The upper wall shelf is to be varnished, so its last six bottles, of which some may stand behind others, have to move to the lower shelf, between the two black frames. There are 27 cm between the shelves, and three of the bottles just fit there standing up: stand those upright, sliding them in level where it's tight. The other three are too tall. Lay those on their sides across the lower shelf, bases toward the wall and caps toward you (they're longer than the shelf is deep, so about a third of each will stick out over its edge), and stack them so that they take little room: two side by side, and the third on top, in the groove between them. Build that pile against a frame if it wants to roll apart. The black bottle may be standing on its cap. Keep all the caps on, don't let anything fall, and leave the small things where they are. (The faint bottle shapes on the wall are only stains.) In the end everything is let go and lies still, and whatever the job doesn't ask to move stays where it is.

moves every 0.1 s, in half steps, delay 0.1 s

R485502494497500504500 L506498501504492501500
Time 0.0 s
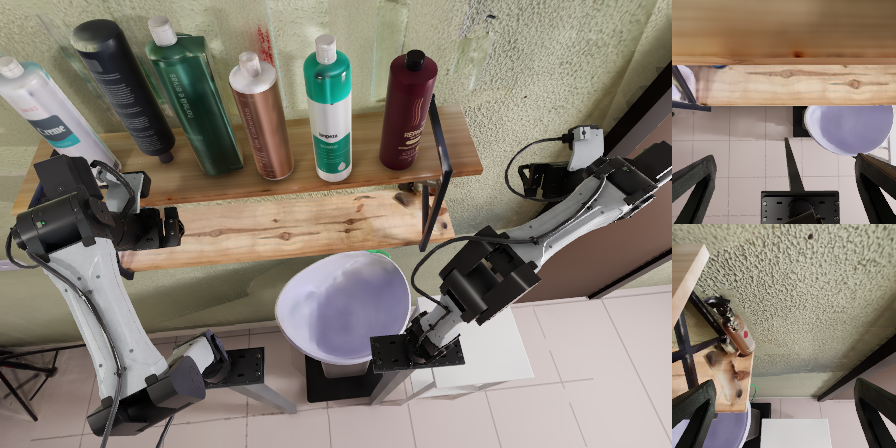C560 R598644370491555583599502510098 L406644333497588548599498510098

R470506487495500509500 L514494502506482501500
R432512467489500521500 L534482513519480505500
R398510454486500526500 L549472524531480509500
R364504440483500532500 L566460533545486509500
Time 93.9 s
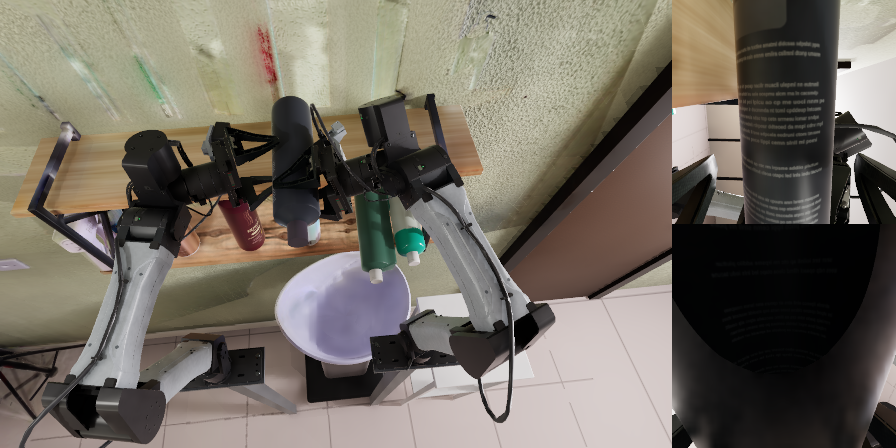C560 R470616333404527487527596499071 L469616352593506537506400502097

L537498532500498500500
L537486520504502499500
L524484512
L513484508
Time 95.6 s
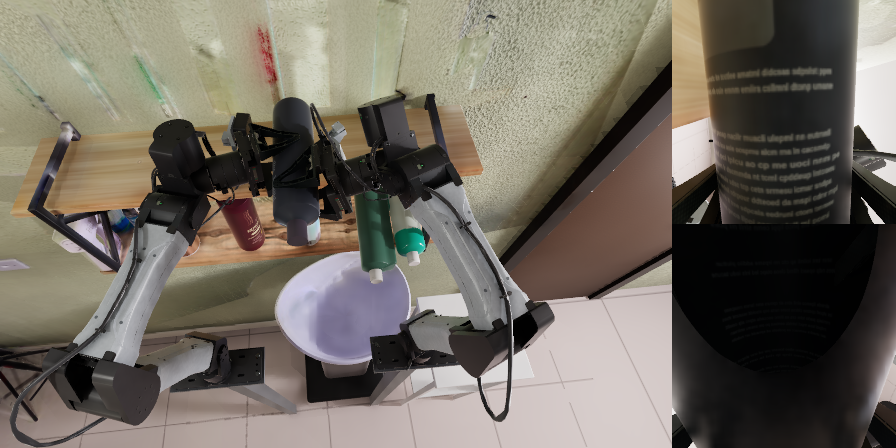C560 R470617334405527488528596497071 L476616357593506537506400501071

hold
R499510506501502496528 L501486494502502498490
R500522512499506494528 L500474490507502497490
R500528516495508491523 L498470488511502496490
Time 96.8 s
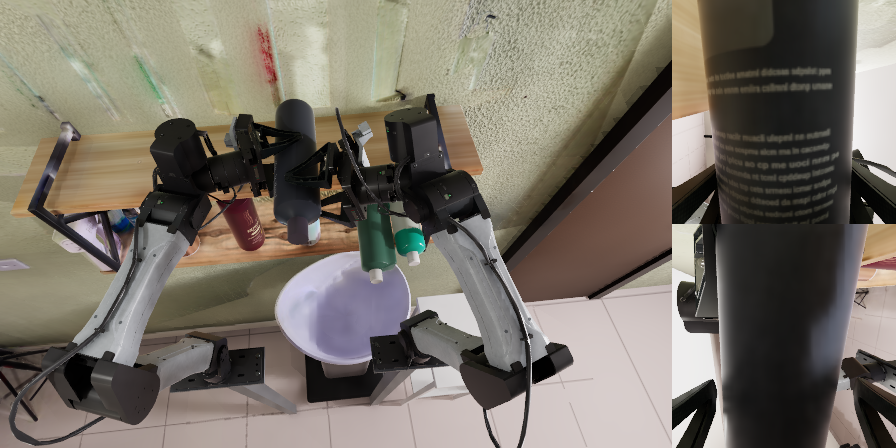C560 R478614334404527511528596504097 L477615356593506536504400505071

R536538532483558491500 L495482491514500500490
R534536532485556494500 L497496495508500501490
R532536529486554496500 L498506502504500503490
R532536529488552496500 L497508504
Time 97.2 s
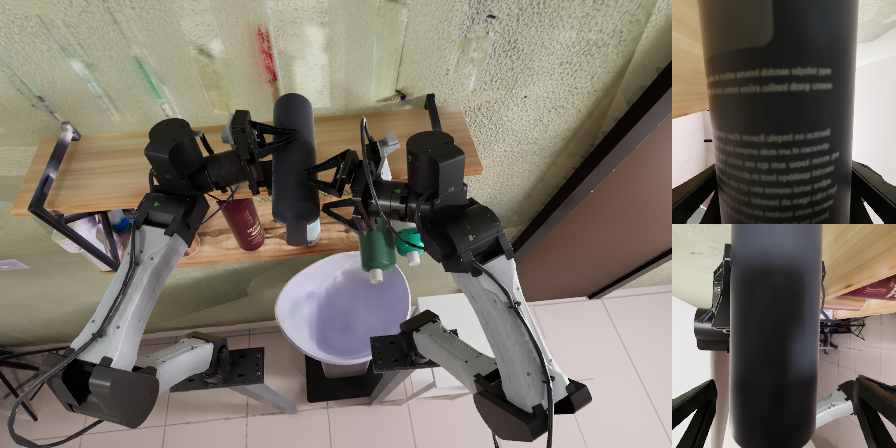C560 R483612333409524533527596505097 L477612355593503536504400500071

R532536529488550496500 L497512504500500502490
R530534531488548496500 L499514506
R529534533488546496500 L499518506
R529532533488544496500 L499520508497500504490
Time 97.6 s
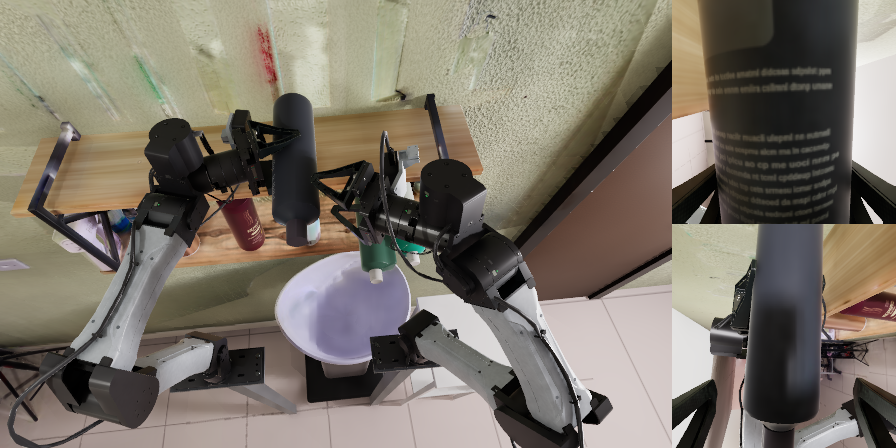C560 R487609330414518548525596509097 L477612355593503536504400499071

R528532531488542498500 L499524508
R520530517488530498500 L500526510495500503490
R511532510488520498500 L500530510493500503490
R504538515484516496500 L500530510493500503490
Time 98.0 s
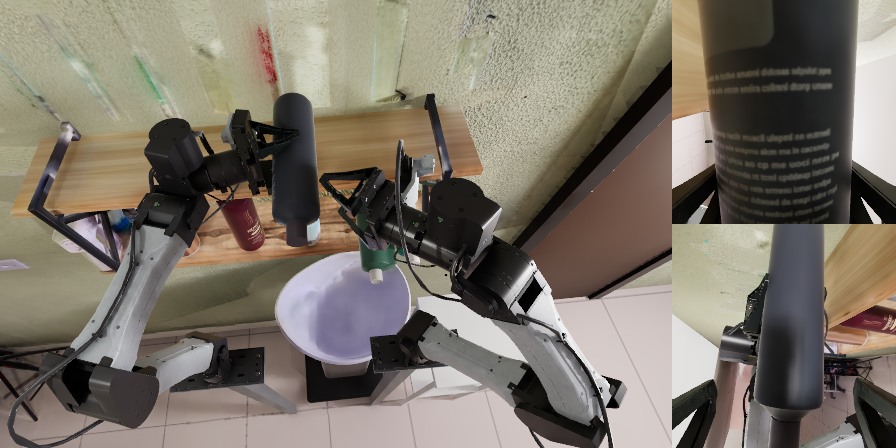C560 R491607328419514556524597511097 L477612355593503536504400499071

R501542522483514493500 L498528510493500503490
R498544526483514493500 L498530512493500503490
R496544526481512493500 L500530510493500503490
R494544523481512493500 L500528510493500503490
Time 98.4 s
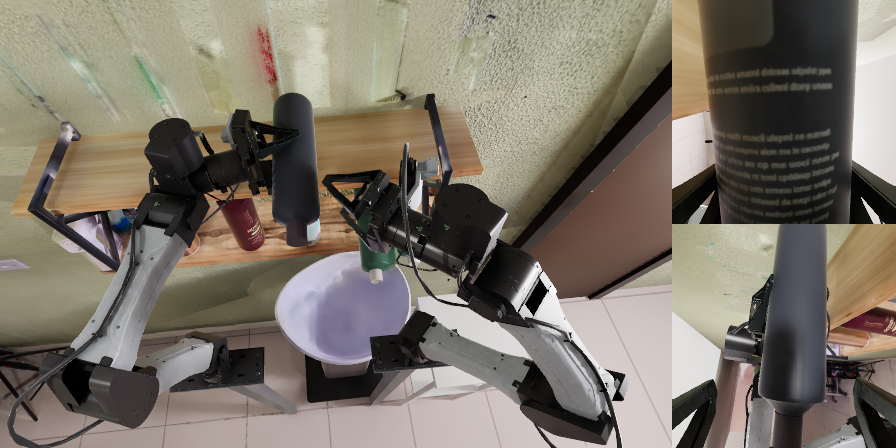C560 R491606327419513557523597512097 L477613355593503536504400499071

R494544523481512493500 L499526508493500503490
R495542521483510493500 L499518506
R494530515489506494500 L498510502
R495518509492502497500
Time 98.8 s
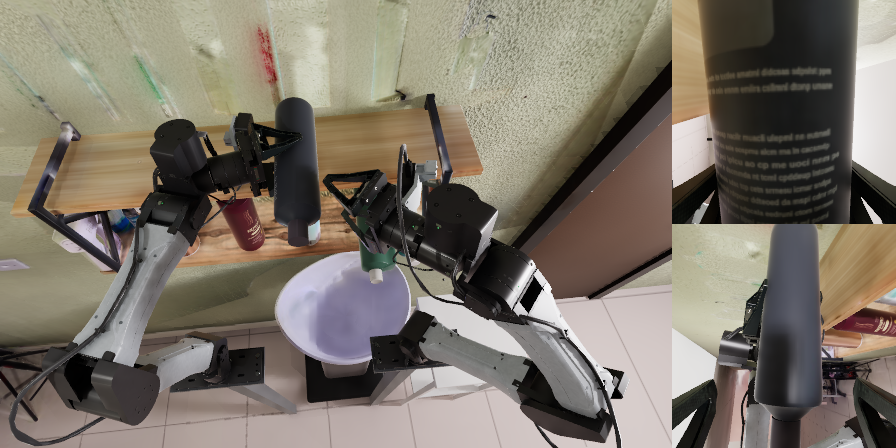C560 R491610329422517560525597505097 L477616356593506536506400501071

R497508504
hold
hold
hold
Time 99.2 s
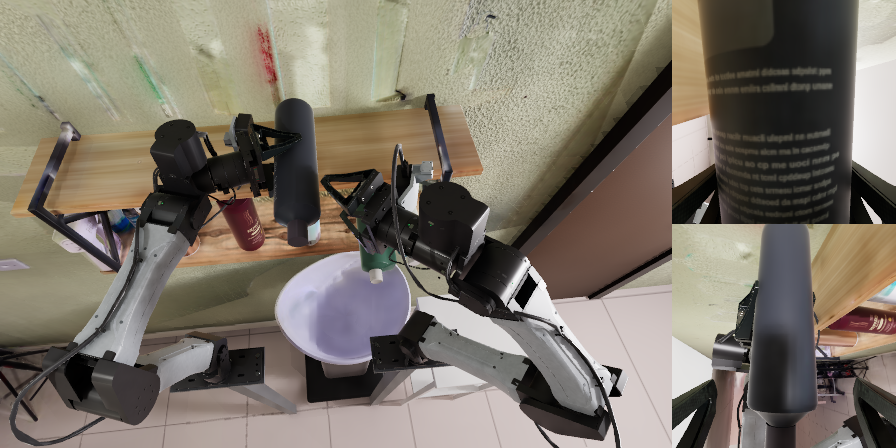C560 R491612330423519560526597502097 L477616357593506536506400502071

hold
R493504509498506502500
R489508521493514503500
R469512528491516507500
R455510531491514509500
R447512526495510507500
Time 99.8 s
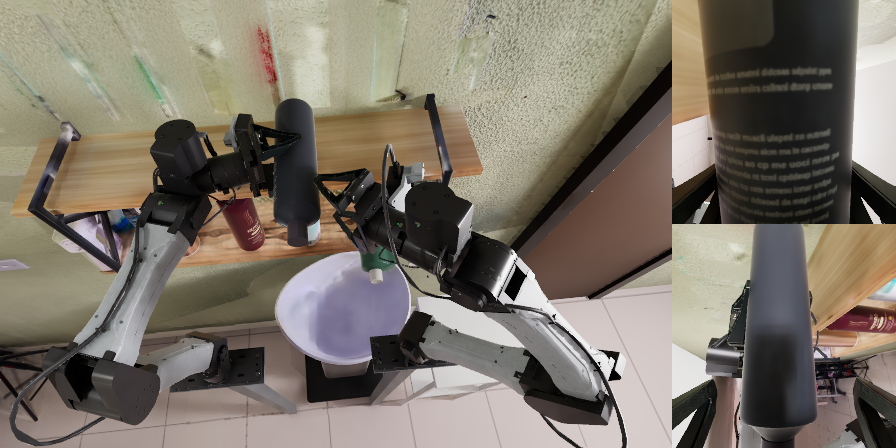C560 R487614332424521561525597498097 L477616356593506536506400502071

R448510520499506504500
R457506516
R461502514502504502500
R466498511504500503500
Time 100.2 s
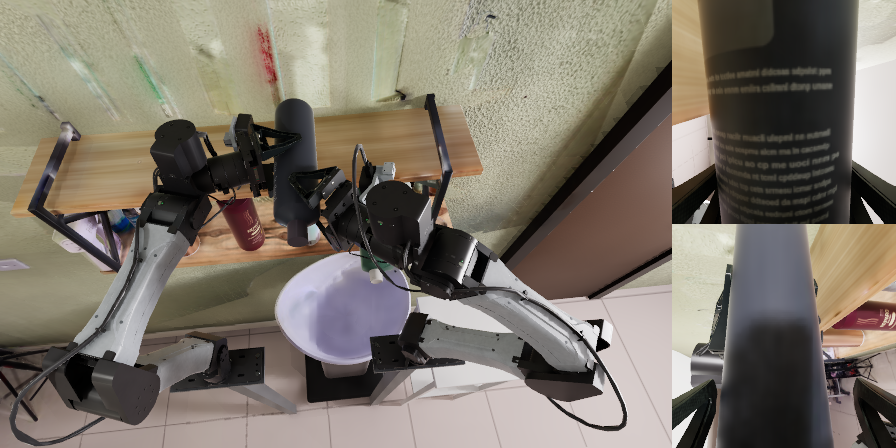C560 R477617335424522562525597496097 L477616356593506536506400502071

R467496507
R479494503
R490492500
R498492502503500505460
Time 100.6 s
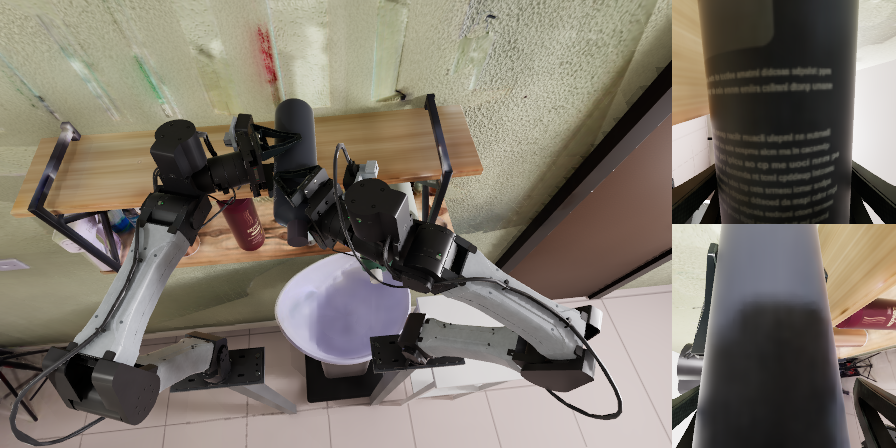C560 R472618336424523561526597496097 L477616356593506536506400502071

R502486498503500505460
R504492499502502502460 L500496502
R506496501500502502460 L499492504
R512478500505502507460 L501508508500496502527
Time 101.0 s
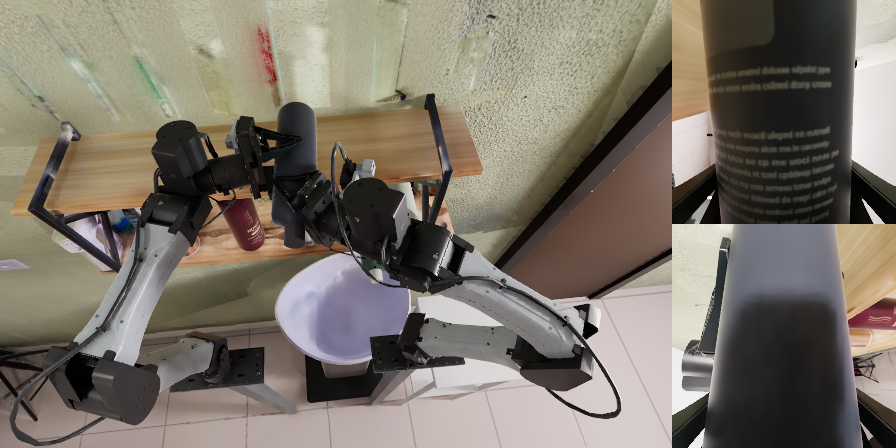C560 R471617336423521560524597498071 L477617356594507534506400504071

R516460499509504509460 L500522514493496503527
R519452497510502512490 L502530514491496503522
R519440497516502515490 L501536516487496504500
R517440495514500514490 L488530498491504503500
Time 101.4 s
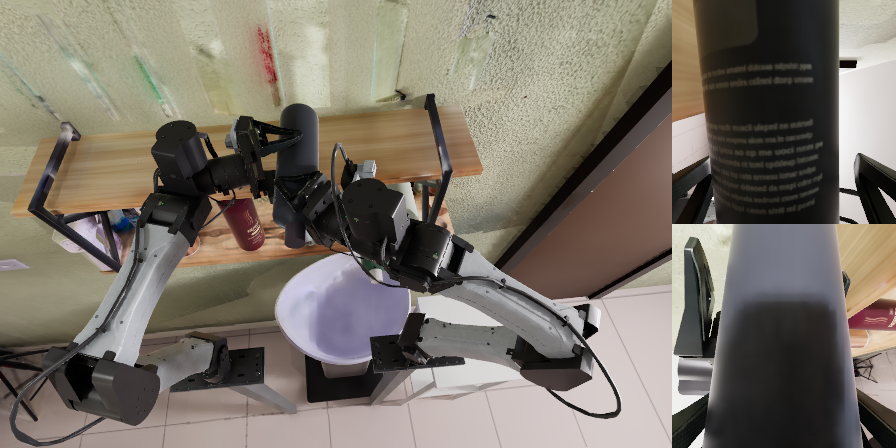C560 R471618336424522561525597497071 L477617356594507535506400503097

R517442495514500514490 L475522480496514501500
R515444494514500514490 L445516465498514500500
R515444494514500512490 L425508452500516498500
R515444494514500512490 L418486441506506499500
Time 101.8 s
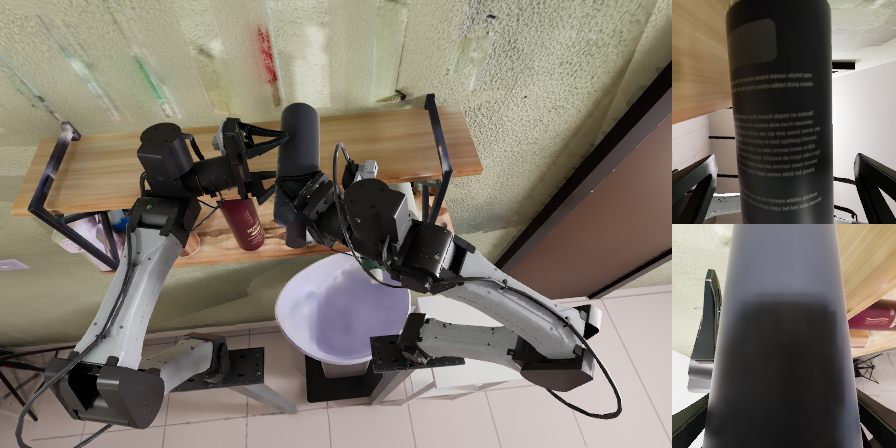C560 R472617336424521561524597497071 L469617355593506536506400502097

R513446494514500512490 L423468435510500500500
R516458476522488503490 L445438423520492503500
R519478458528476490490 L465408416530486505500
R535508431534462477490 L485406425536488506500
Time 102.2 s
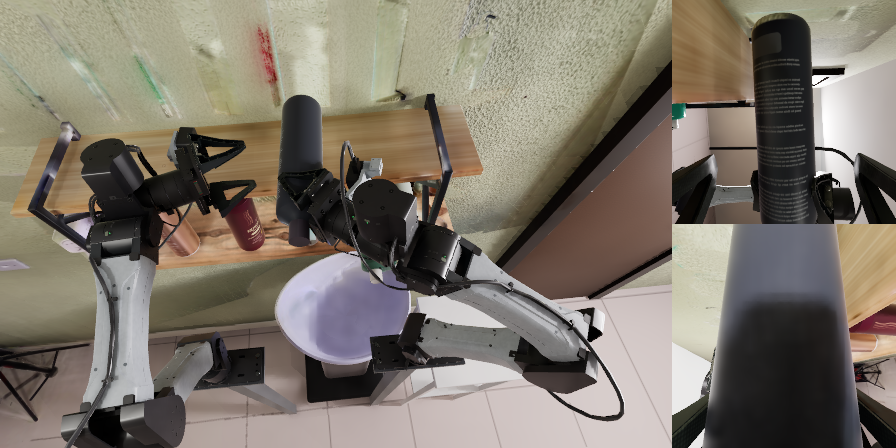C560 R474613335423515562522598503071 L455610345590504544506400496097

R546540410538454463490 L495426439529492507500
R554566401541450460490 L500464472510498502500
R554580403541450458490 L498492500
R551588405537450457490 L496506510490502496500
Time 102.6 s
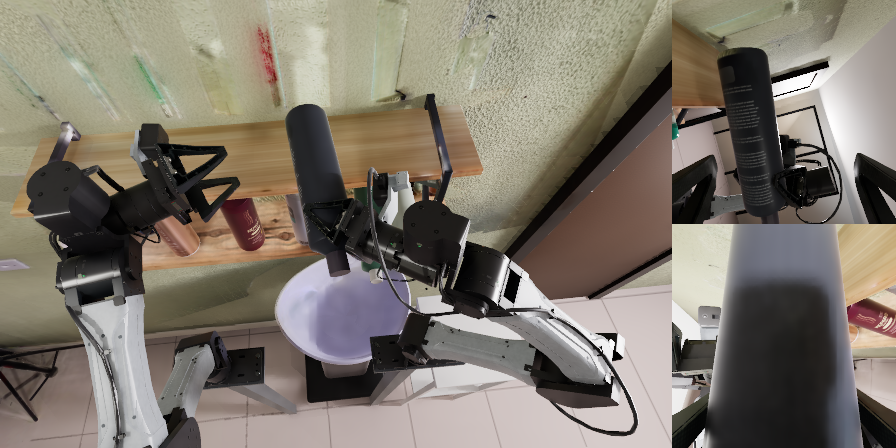C560 R485617322415517550533591526071 L455597333587498549512404476097

R551588407537452457490 L496506510490502496500
R549596417531456456490 L498506510490502496500
R554602429529464458490 L498506510490502496500
R554618464520486452490 L498506510492502497500
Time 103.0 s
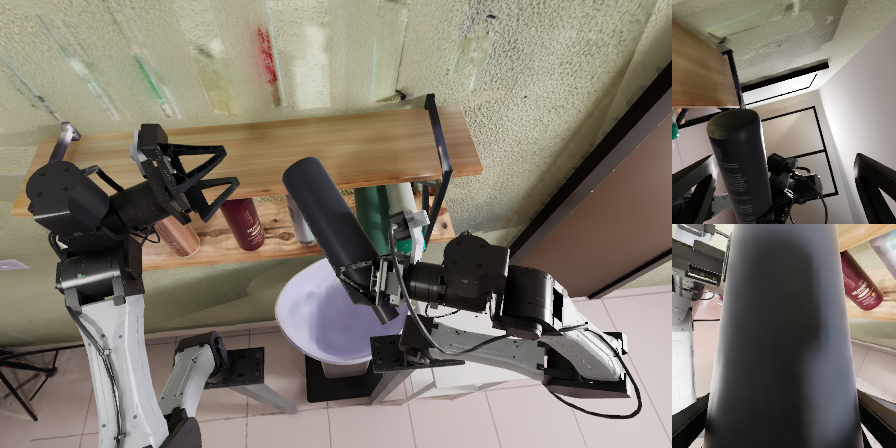C560 R498630307410530531542577549071 L454597333587498549511403476097

R542626462510486449490 L499504508494502499500
R524622461501476452490 L499504506
R523616483499488453490
R525606506499500455490 L500496498
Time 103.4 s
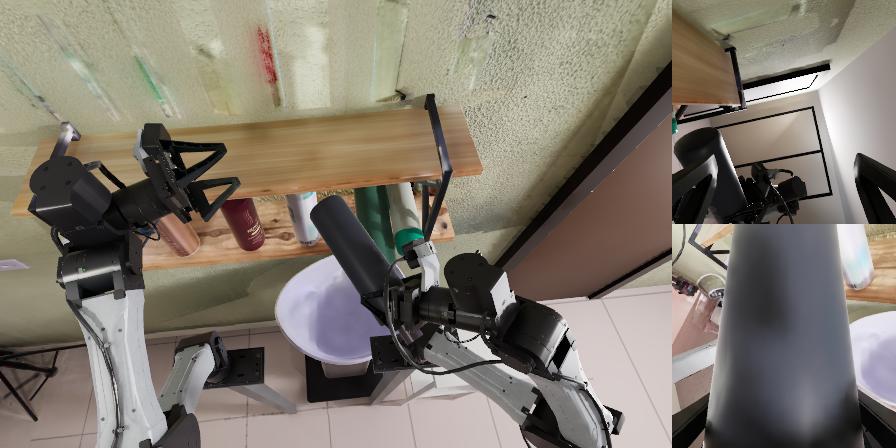C560 R508650304422552535563559551071 L454599335587499549510402481097

R527602518499508455490 L503494494
R529592535501514456490 L503496496
R533586548503522456490
R531576560507524457490
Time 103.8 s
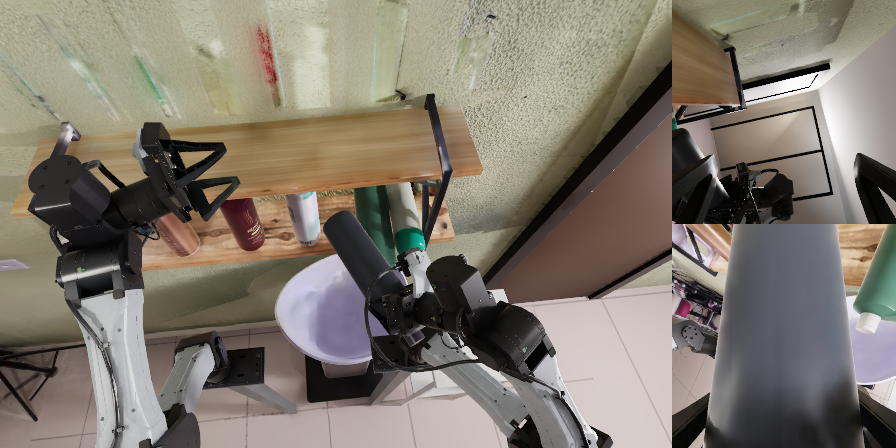C560 R513664307439567541578543546071 L454598335587499548510403480097

R530570567506526459490
R530564582508528459490
R535564588508534459490
R547568600508544459490
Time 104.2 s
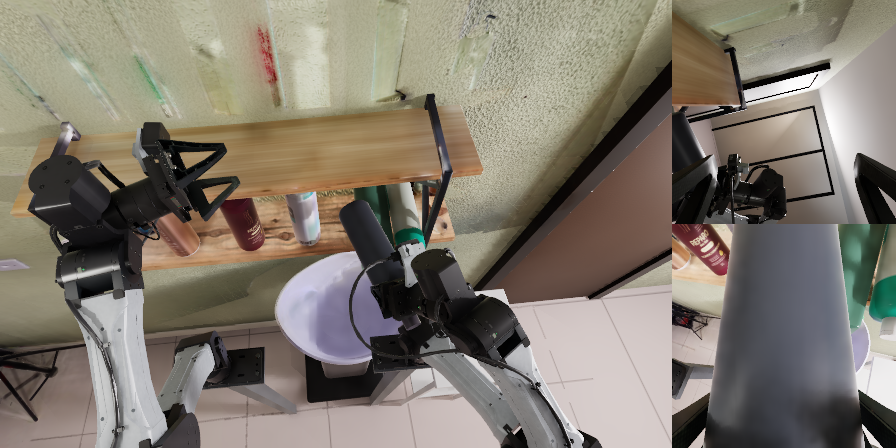C560 R516672319457573554589524539071 L454598335587499548511403479097

R558570610510548459490
R558572610508542463490
R551574603504532464490
R536572591500520474490
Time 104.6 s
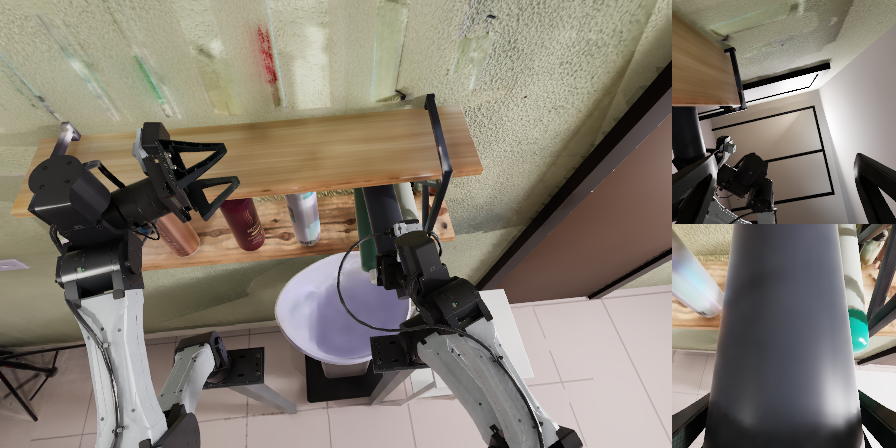C560 R522679339484570569598506517071 L454598335587499548511403479097

R524570581497512483490
R518558564493508493490
R515550549492508499490
R506540523491504503490
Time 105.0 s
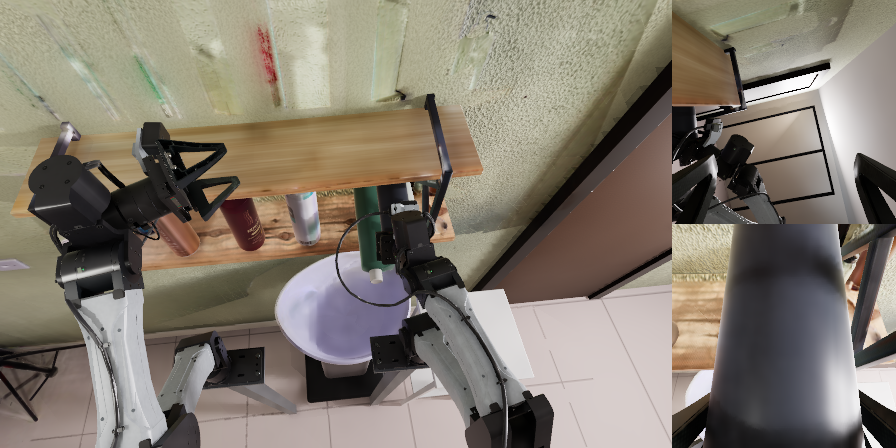C560 R526686355496568573600498507071 L454598335587499548511403479097

R502532502491500503490
R499528494491498503490
R497528493491498503490
R497526493491500503490
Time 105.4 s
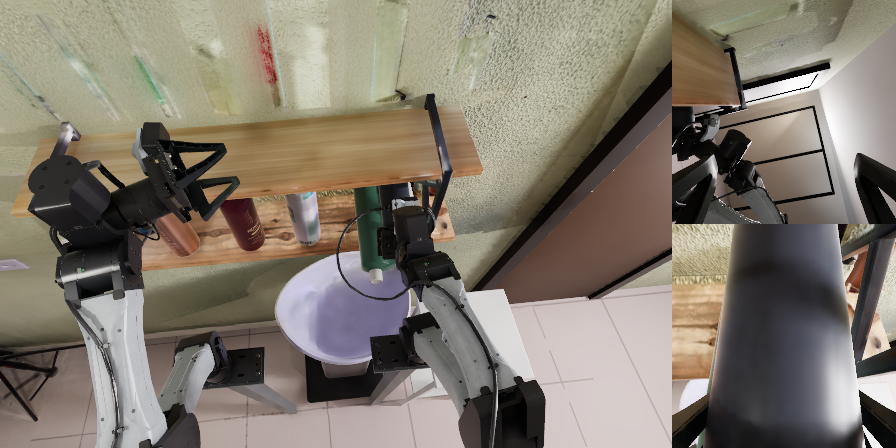C560 R527687357497568573600497506071 L454598335587499548511403479097

R497526491491500505490
R499522494493500503490
R499512496
R498506498
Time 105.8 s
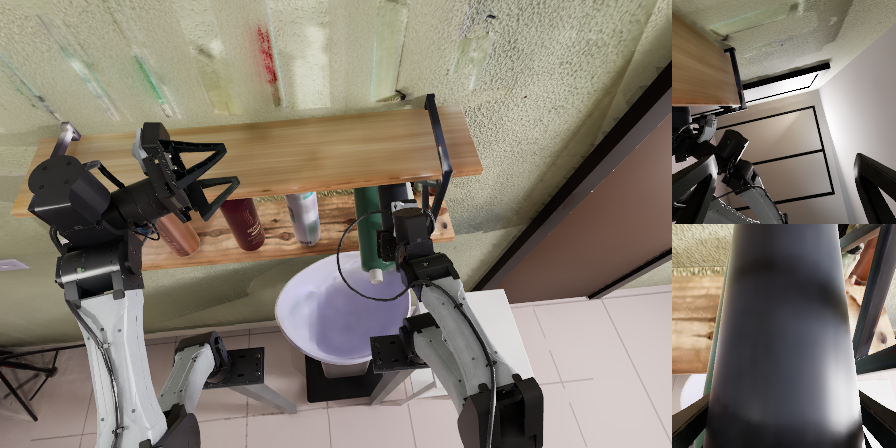C560 R527690357496570571600498507071 L454598335587499548511403479097

hold
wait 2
R497512508496500501490
R494522515492496501490
R492526523490496498490
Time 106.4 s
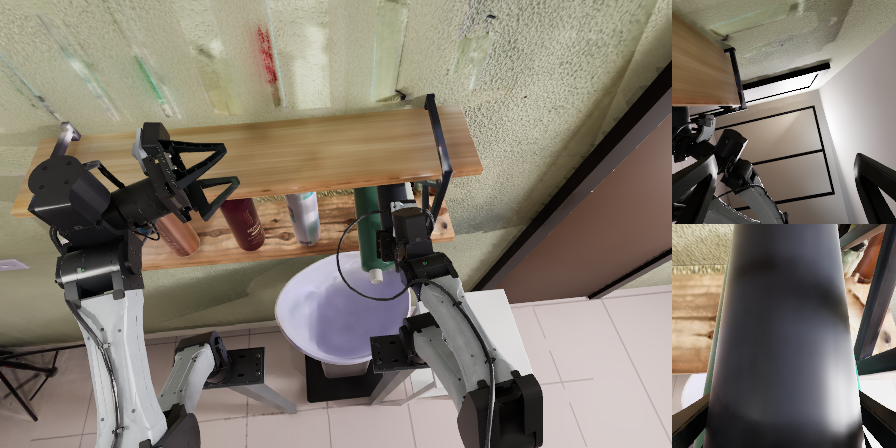C560 R527691357496571570600499507071 L454598335587499548511403479097

R494524527490496498490
R495518530492496497490
R497512530492498497490
R497504530
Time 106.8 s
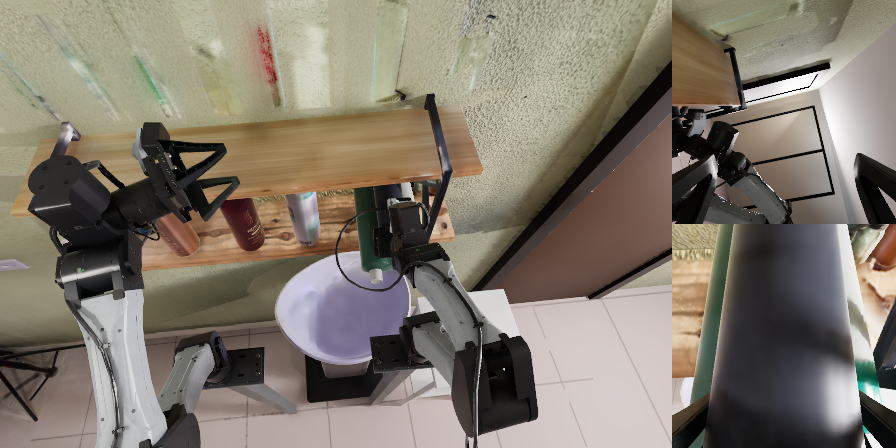C560 R526697361495576565600499508071 L454598335587499548511403479097

R502504527
R505502517
R505502507
R506502503497502495514
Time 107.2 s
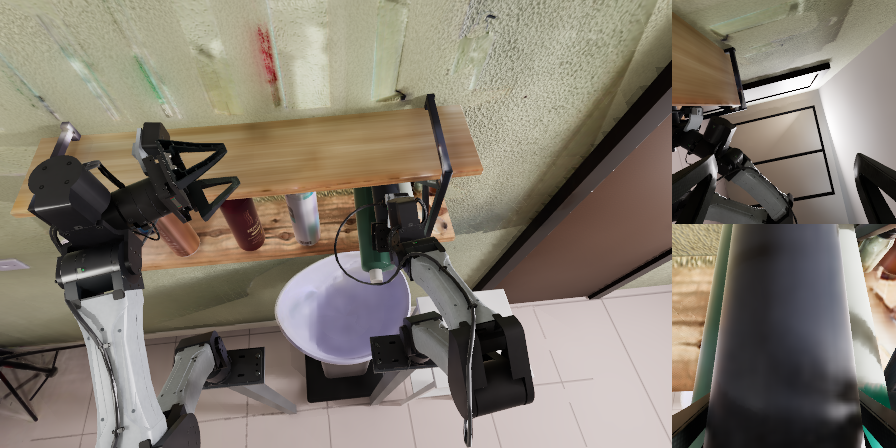C560 R525698365495575565600500509071 L454598335587499548511403479097

R506500503499502496512
R506508499495502495510
R510518489491502495500
R510506487490502496500
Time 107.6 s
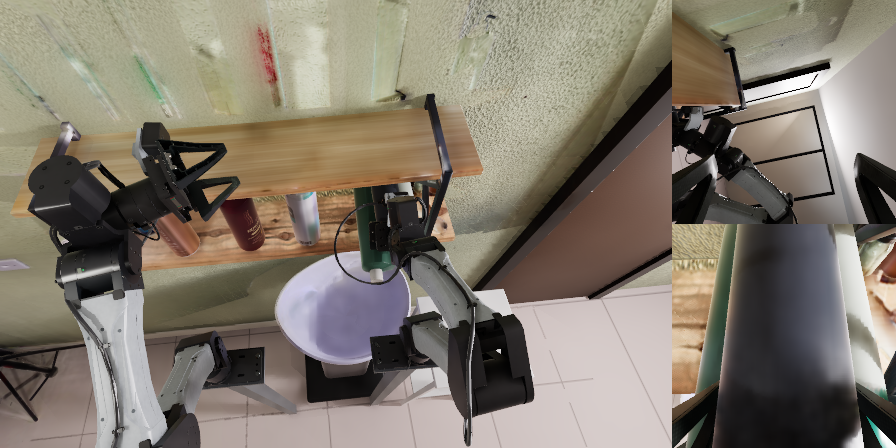C560 R525698365494575566600500509081 L454598335587499548511403479097

R508494485490504496500
R511470469492504497500
R512446459496506497500
R511424453506506499500
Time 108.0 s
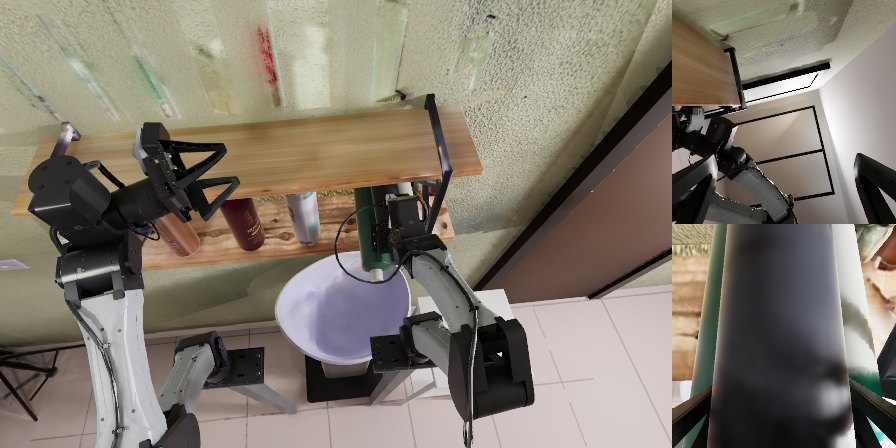C560 R526697361496579561600498508081 L454598335587499548511403479097

R507410457514508500500
R504412450514506500517
R500414449512506500517
R496426461508500501508
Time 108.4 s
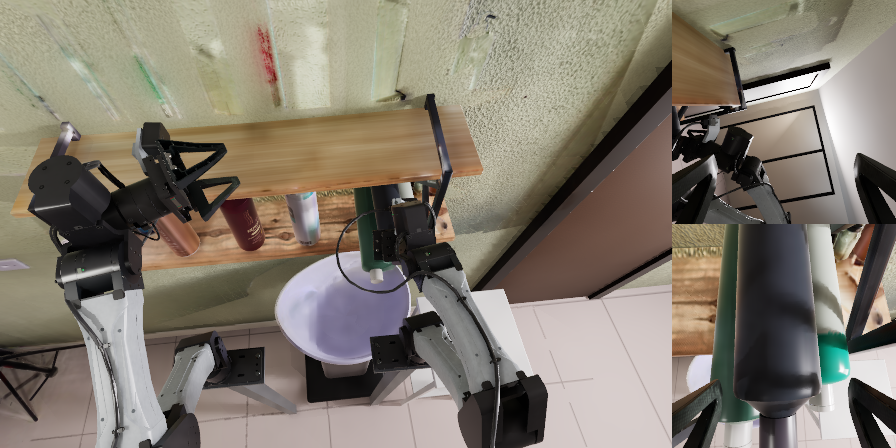C560 R527686351498578562600498506093 L454598335587499548511403479097

R492438470506496501500
R494460485
R495476491
R499486496
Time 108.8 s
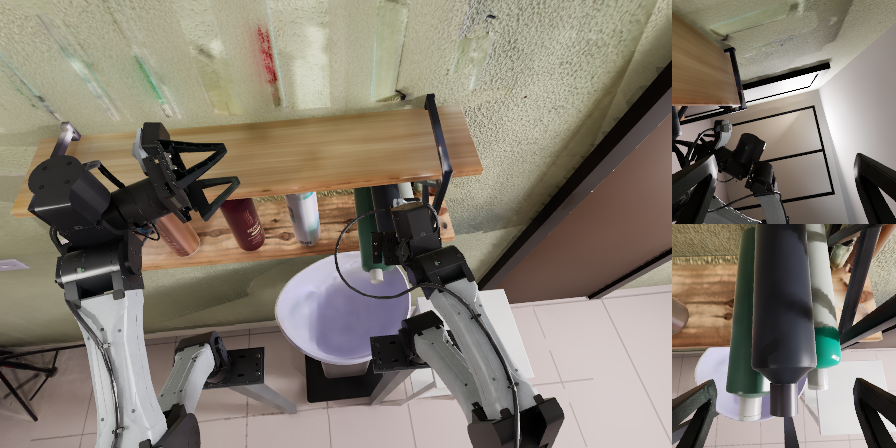C560 R526678347496577564600498508097 L454598335587499548511403479097

R499488494
R501488496
R501488496
R500488498
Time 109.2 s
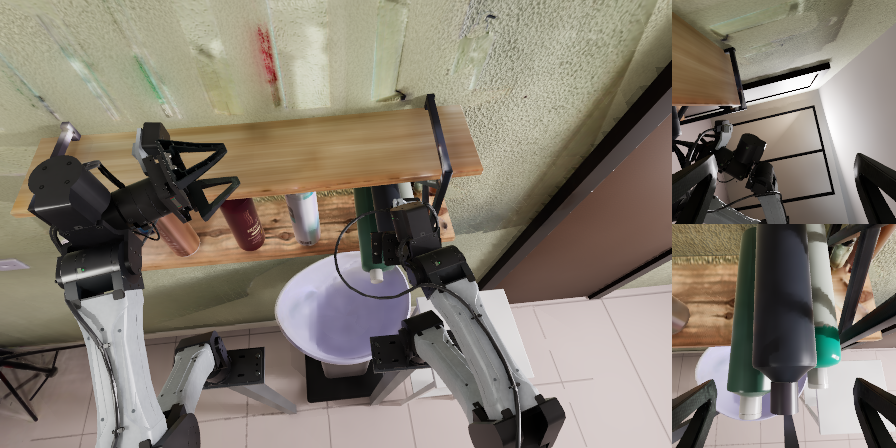C560 R526678347496577564600498508097 L454598335587499548511403479097

R500492498
hold
hold
hold
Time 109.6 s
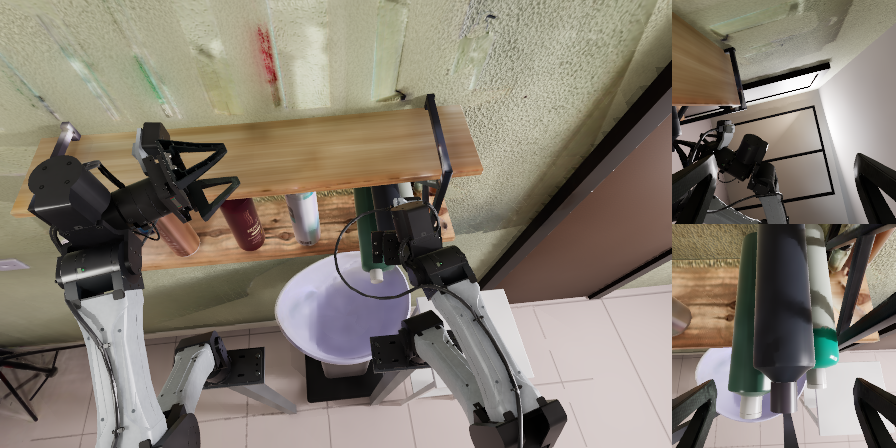C560 R526677347497576565600498508097 L454598335587499548511403479097

hold
hold
hold
hold
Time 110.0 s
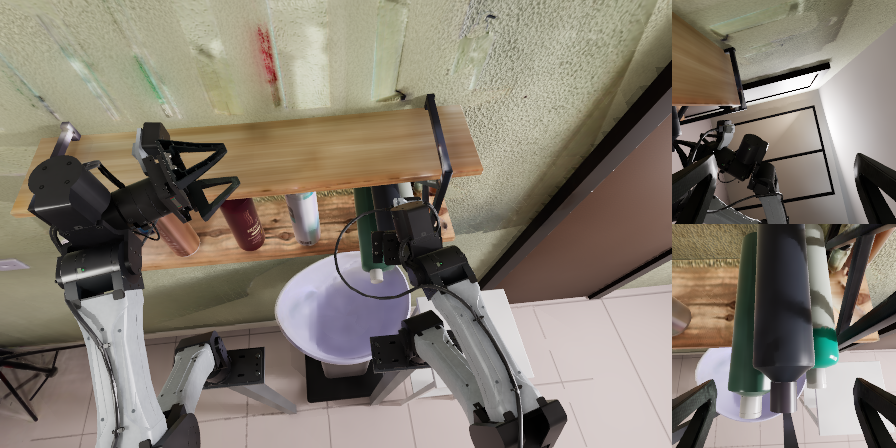C560 R526677347497576565600498508097 L454598335587499548511403479097

hold
hold
hold
hold
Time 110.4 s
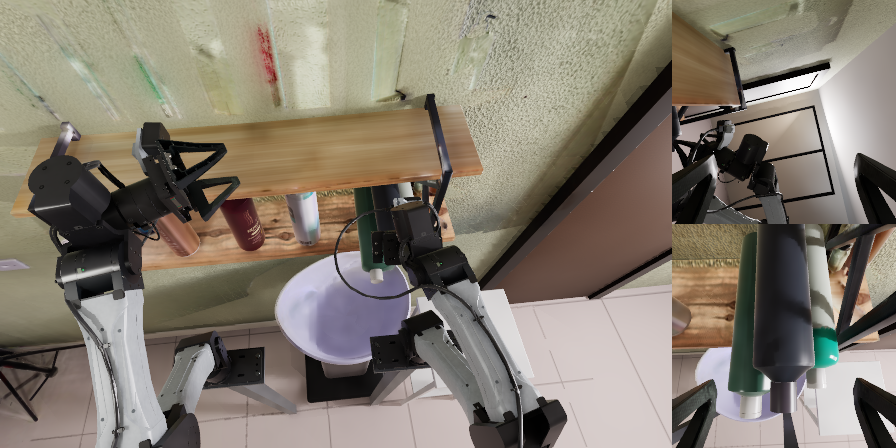C560 R526677347497576565600498508097 L454598335587499548511403479097

hold
hold
hold
hold
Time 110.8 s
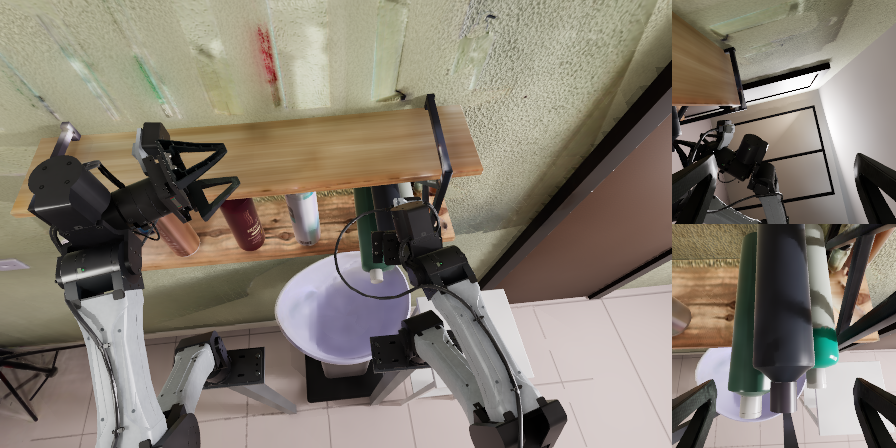C560 R526677347497576565600498508097 L454598335587499548511403479097

done
